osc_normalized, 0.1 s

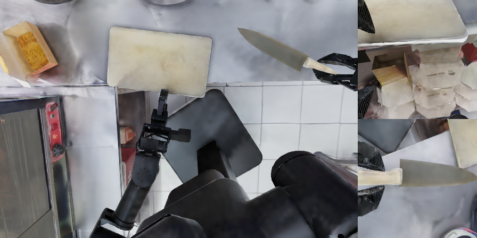R 70 -528 137, 48 28 -83, 50 -87 0, 26. L 270 -44 -21, 48 -45 -75, -54 53 -66, 86. Camera 249 -161 868, -10 14 -98, -55 -83 -6

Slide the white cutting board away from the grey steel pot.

[0.000, 0.000, 0.000, 0.000, 0.000, 0.000, 1.00, -0.024, 0.008, 0.002, 0.000, 0.000, 0.000, -0.69]
